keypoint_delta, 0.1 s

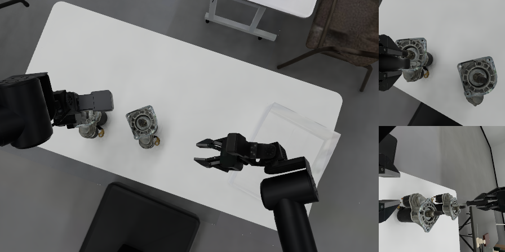R 29 870 12, -86 50 5, 16 17 97, 35. L -314 852 123, -3 100 4, 13 4 -99, 23. Camera 1156, 0 99 10, 100 0 0

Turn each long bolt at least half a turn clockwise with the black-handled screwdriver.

R500500500499499496500501504 L500505500497500523503502477
